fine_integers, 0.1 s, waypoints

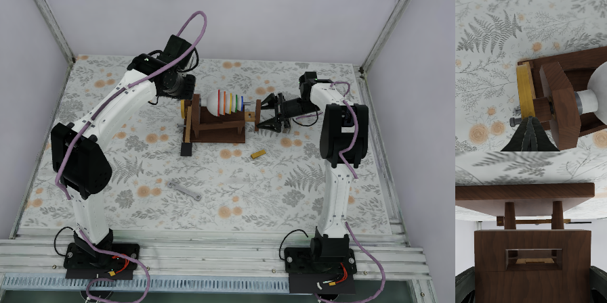R 446 -142 80, 0 89 -45, -100 0 0, 72. L 436 101 216, 54 -9 -84, -17 -99 0, 0. Camera -188 -18 956, 49 -2 -87, 1 -100 3
44642,-14228,7974,-15412,15430,9525,7239,43585,10103,21608,29571,-2548,8728,0

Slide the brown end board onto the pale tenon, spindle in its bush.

44429,-12831,8170,-15397,15224,9554,4370,43880,10001,20688,29734,-2403,8613,0
